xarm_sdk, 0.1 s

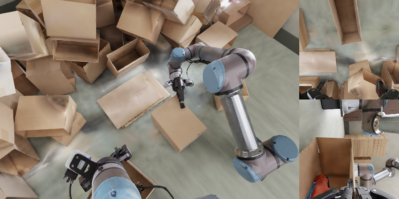R 457 -145 152, -85 53 -4, -2 5 100, 4. L 376 334 526, 50 -1 -86, 2 100 0, 88. Camera 207 290 1127, 36 -29 -89, -62 -78 0
right.set_servo_cartesian([457.0, -145.3, 152.0, 92.4, -1.7, -122.0])
right.set_gripper_position(35)
left.set_servo_cartesian([376.5, 334.3, 526.4, 179.8, 30.2, 178.9])
left.set_gripper_position(850)

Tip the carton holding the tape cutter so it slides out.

right.set_servo_cartesian([451.8, -187.3, 134.9, 83.7, 15.1, -121.2])
right.set_gripper_position(3)
left.set_servo_cartesian([376.5, 334.3, 526.5, 179.8, 30.2, 178.9])
